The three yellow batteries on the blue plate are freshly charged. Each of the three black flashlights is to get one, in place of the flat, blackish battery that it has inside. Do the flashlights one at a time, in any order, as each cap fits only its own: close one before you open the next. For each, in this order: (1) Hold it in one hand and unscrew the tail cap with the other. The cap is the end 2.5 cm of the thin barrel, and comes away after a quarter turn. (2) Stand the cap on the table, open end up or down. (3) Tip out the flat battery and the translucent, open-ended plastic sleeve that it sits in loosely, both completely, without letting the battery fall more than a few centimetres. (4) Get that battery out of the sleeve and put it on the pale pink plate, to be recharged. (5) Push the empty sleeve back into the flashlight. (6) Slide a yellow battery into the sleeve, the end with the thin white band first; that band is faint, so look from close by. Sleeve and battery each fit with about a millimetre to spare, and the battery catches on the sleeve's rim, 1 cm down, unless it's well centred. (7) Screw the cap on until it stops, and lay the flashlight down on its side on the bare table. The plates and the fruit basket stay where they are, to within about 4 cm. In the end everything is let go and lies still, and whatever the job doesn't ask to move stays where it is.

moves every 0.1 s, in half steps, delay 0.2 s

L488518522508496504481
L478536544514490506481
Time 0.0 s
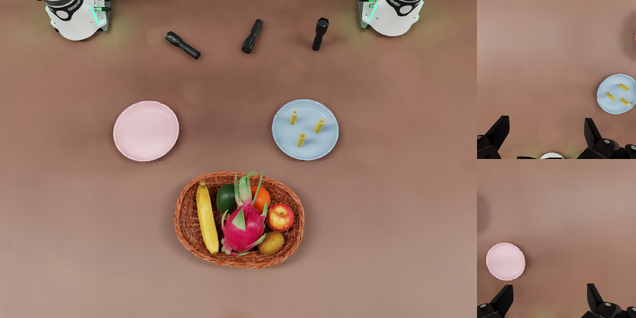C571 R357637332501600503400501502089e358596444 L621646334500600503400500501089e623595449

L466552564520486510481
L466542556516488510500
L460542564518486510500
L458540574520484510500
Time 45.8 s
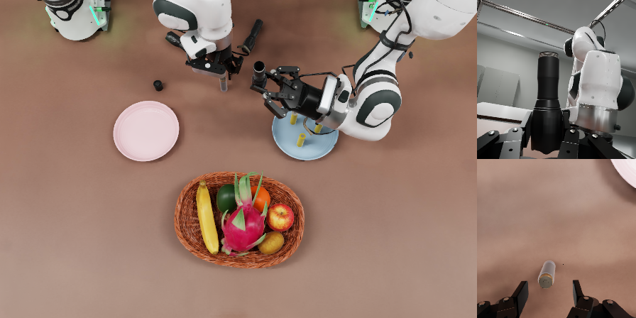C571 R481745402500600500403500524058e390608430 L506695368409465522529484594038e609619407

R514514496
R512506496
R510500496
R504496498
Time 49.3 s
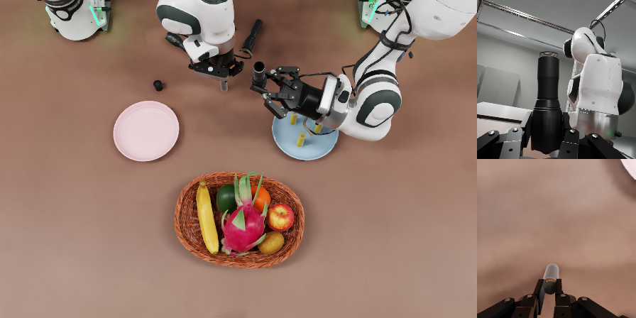C571 R483748401500600500403500524018e392610428 L505695368409465522529483594038e609619407

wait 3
R500478500
R500458502
R500438502
R498426504
R494420506
R494420506
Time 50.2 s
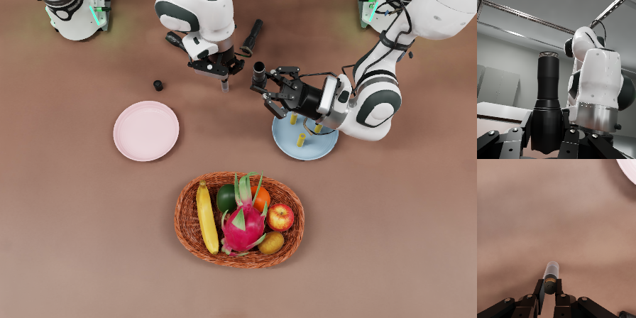C571 R484743401501600499403502526018e390608430 L505695368409465522529483594038e609619407

R494422506
R494424506
R474442486502504502490
R452460466504512502490
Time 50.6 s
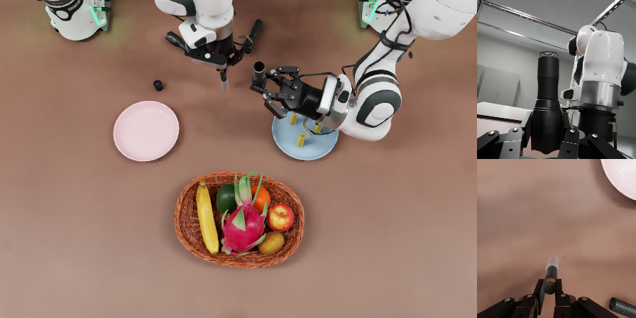C571 R483732401501600499403502526017e386604436 L505695368409465522529483594038e609619407

R442476456504516502490
R430494450504518502490
R426504448502520502490
R424508448502522502490
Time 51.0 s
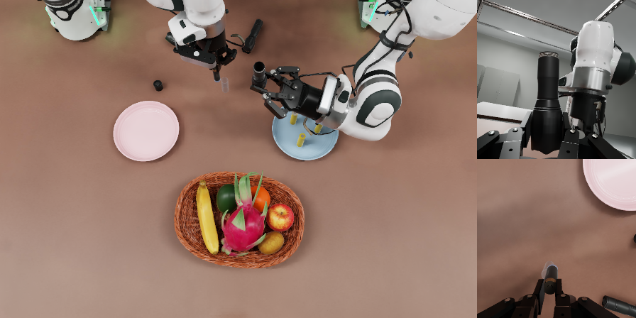C571 R477726396501600499406501533017e382601441 L505695368409465522529483594038e609619407

R446506464502516500490
R448504462502516500490
R448506460500518498490
R440506452500522498490
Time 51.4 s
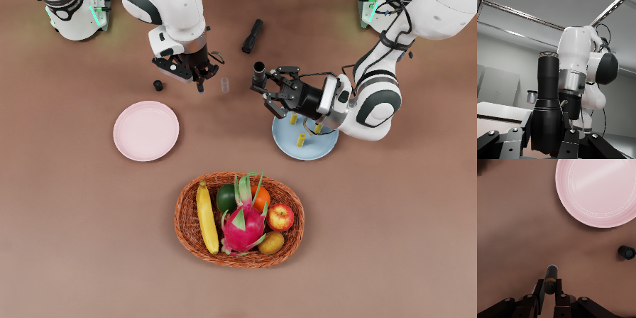C571 R466728388500600500410500544017e379600441 L505695368409465522529483594038e609619407

R452504462500518498490
R448506460500518500490
R448506458500520500490
R440508452500524498490
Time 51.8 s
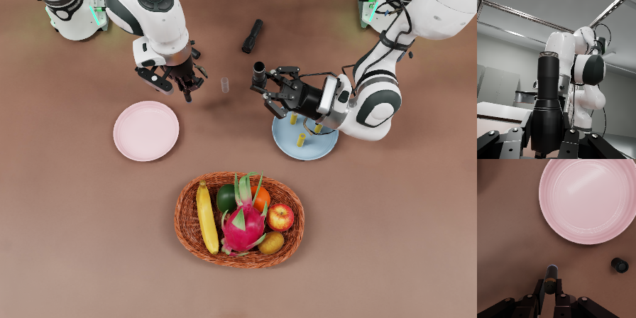C571 R457729380500600500415500553017e377599442 L505695368409465522529483594038e609619407

R456506462500520498490
R452506460500520498490
R450508458500522500490
R442508452502526500490
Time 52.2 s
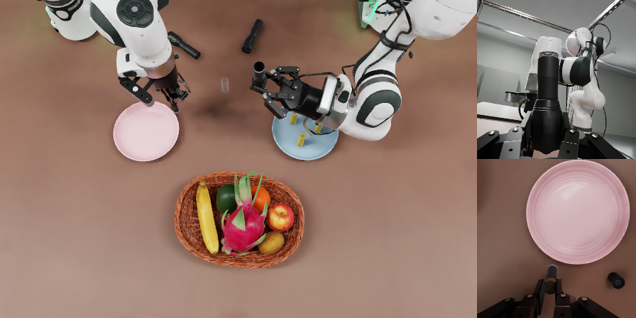C571 R448731373500600499421500562017e375599441 L505695368409465522529483594038e609619407

R456506464502520500490
R454508460500520498490
R452512458500522498490
R444514450500526498490
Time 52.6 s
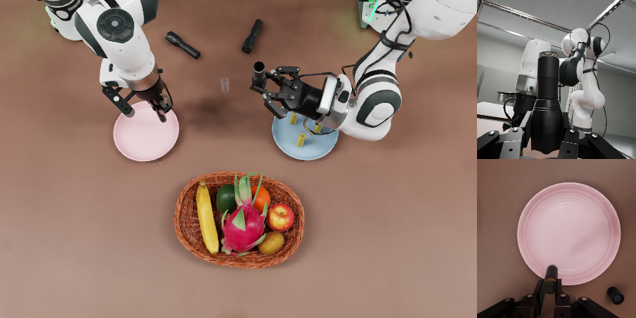C571 R439732366499600500429500570017e374599439 L505695368409465522529483594038e609619407

R458512462502520500490
R458520460502520500490
R464528460502520498490
R468532462502518498490
